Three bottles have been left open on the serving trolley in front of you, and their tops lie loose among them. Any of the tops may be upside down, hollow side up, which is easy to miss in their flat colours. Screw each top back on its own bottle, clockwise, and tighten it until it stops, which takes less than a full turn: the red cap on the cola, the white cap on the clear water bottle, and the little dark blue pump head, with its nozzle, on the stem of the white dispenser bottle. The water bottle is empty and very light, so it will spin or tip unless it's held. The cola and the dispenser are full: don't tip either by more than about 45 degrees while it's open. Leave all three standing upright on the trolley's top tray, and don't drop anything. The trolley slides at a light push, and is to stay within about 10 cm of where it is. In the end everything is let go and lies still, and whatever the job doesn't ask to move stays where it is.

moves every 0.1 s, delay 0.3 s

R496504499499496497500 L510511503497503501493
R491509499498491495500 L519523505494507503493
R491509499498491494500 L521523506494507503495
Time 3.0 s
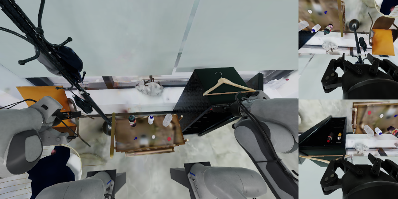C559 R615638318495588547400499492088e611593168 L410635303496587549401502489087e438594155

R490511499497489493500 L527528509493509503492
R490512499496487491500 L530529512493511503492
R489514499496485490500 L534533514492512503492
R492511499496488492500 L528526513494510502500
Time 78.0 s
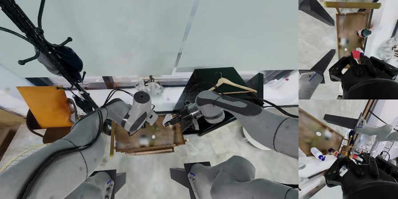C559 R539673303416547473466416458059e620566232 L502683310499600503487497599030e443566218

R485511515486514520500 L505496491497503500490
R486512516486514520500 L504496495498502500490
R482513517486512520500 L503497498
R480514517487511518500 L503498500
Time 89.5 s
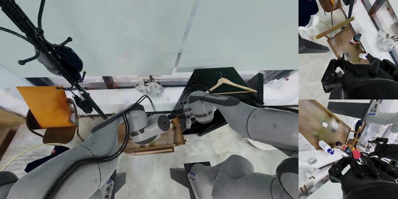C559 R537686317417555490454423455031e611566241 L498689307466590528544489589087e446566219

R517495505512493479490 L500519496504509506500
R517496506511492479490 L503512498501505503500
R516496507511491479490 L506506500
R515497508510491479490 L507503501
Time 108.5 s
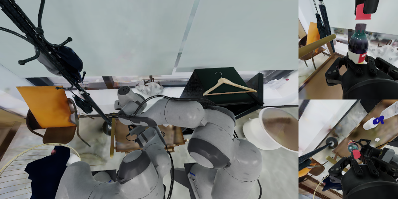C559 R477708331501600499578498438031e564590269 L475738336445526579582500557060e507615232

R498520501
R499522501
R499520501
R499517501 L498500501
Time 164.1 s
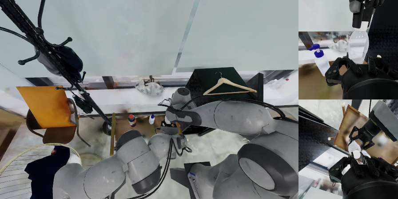C559 R559711336498600500414498449030e594570253 L559736340506526596600500494060e501616251

R500500500500500500490 L502500499
R500500500500500500490 L502500499
R500500500500494500490 L502500499
R500500500500496500490 L502500499
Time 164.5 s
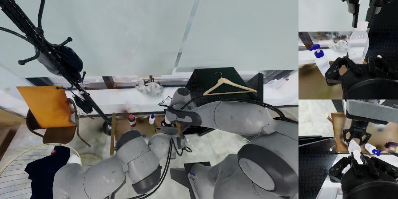C559 R559711336498600500400498493030e593570253 L559736340506526597600500494060e501616251

L502500499
L502500499
L502500499
R500503500 L502500499
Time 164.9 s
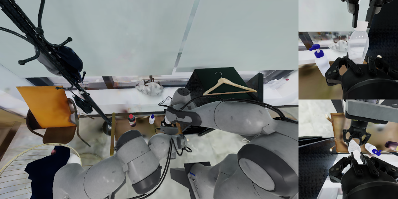C559 R559711336498600500400498491030e593570253 L559736340506526597600500494060e501616251

R500506500 L502500499
R500507500 L502500499
R500507500500507500490 L502500499
R500507500500514500490 L502500499
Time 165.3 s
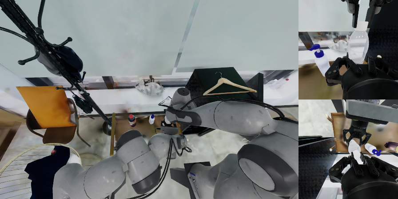C559 R559711336498600500400498491030e593570253 L559736340506526597600500494060e501616251

R500507500500521500490 L502500499
R500507500500525499490 L502500499
R500507500499528499490 L502500499
R500507500499530499490 L502500499
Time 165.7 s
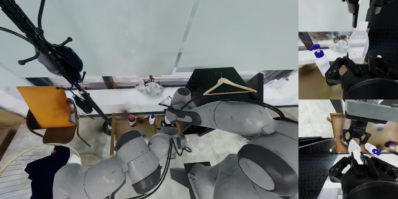C559 R559711336497600500400497495030e594570253 L559736340506526597600500494060e501616251

R500507499499523499490 L502500499
R500507499500516499490 L502500499
R500507499500510499490 L502500499
R500507499500508499490 L502500499
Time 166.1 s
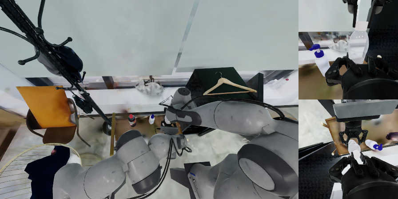C559 R559711337497600500401497516030e594570253 L559736340506526597600500494060e501616251

R500507499500507499490 L502500499
R500507499500506499490 L502500499
R500507498500506499490 L502500499
R500507498500506499490 L502500499
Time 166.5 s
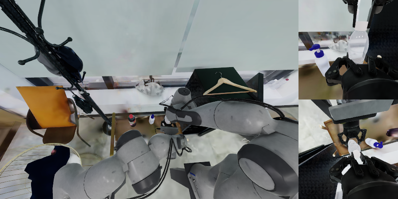C559 R559711337497600500402497522029e594570253 L559736340506526597600500494060e501616251

R500507498500506499527 L502500499
R500507498500506499527 L502500499
R500507498500505499527 L502500499
R500506499500504499519
R499504501500503499509
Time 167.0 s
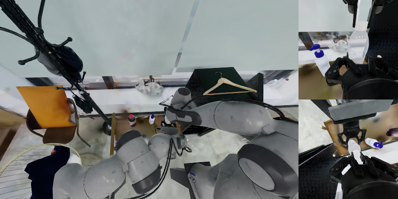C559 R559711336497600500403497522033e593570253 L559736340506526597600500494060e501616251

R499501503
R500500503 L498500501
R500498503 L498500501
R500498503 L498500501
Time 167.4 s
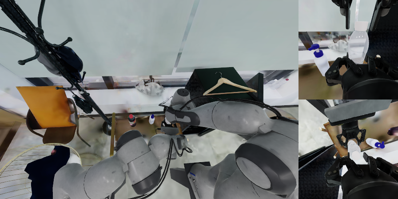C559 R559713335498600499404499526056e592570254 L560736339506526596600500494060e501616251

R500498502 L498500501
R499498502 L498500501
L498500501
L498500501500500501528
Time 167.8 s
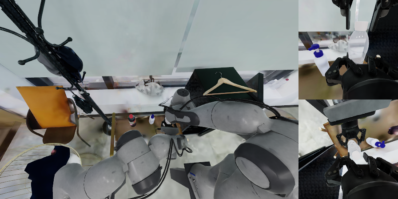C559 R559713336498600500404498527056e592571254 L560736339506526596600500494060e501616251

L498500501500500501528
L498500501500500501528
L498499501500500500521
L499498501500500500512
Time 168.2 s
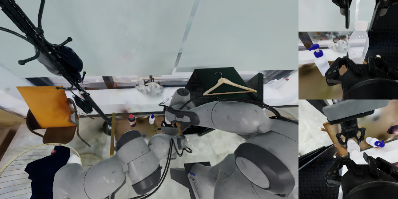C559 R559713337498600500404498527056e592571254 L560736339506526596600500494063e501616251

L500498501
L500498500
L501498500
L501498500
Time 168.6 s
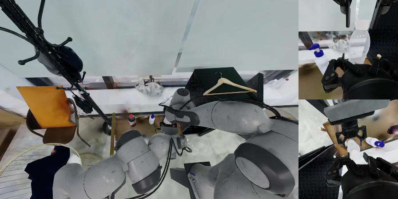C559 R558713337498600500404498527056e592571254 L560736339506527596600501494088e501616251

L501498500
L501498500
L501498500
L501498500
L501498500
L501498500
L501498500
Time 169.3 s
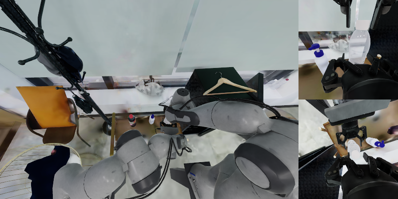C559 R559713336498600500404498527056e592571254 L560736340506527596600501494088e501616251

L501498500
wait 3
R500487500 L498496485
R500473500 L497493471
R500459500 L496489457
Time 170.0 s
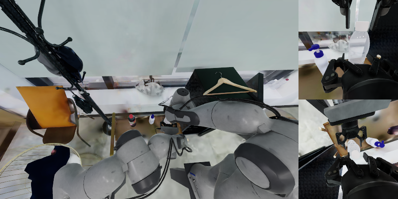C559 R559713336498600500404498527056e592571254 L560736340506526596600500494088e500616251

R501461498 L495488461
R501456496501502502500 L492482460502498499500
R502455495501503502500 L489478460503497499500
R502454495501503502500 L487477459503496498500
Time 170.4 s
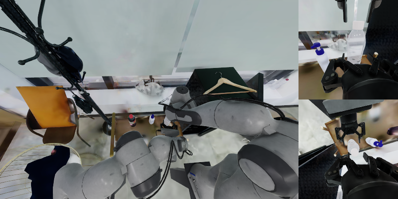C559 R558708337500600499403500524056e594570252 L561735333508528596600501491088e500614249

R502461495501503501500 L487479466502496498500
R503451495501503501500 L487469459502496498500
R503442495501503501500 L486460452502496498500
R502452496501503501500 L487465462503497498500
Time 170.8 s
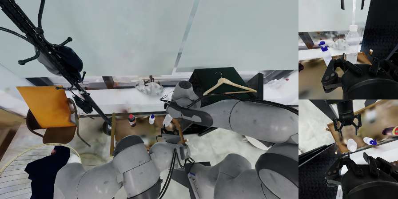C559 R558696337499600499403499524056e602567247 L561732322508528596600502491088e500608243

R501466496501503501500 L488473474503497499500
R502484495 L488483488503497499500
R502495495 L488492498502496500500
R501499496 L489495501502496500500
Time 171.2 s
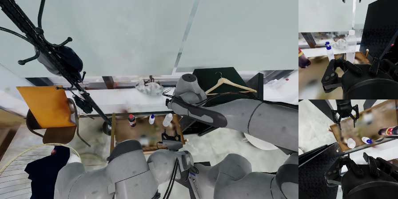C559 R558683337498600499403499525056e608566242 L561724310509528596600501491088e498601238

R501499497 L491496501502496500500
R501499497 L494497501502497499500
R501500497 L497497499
R501500497 L499498498
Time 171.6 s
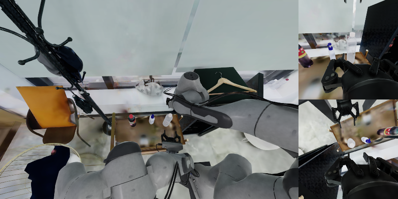C559 R558680337498600499403498526056e610566240 L559722308508528596600501492088e496599236

R501500497 L501499498
R501499498
hold
hold
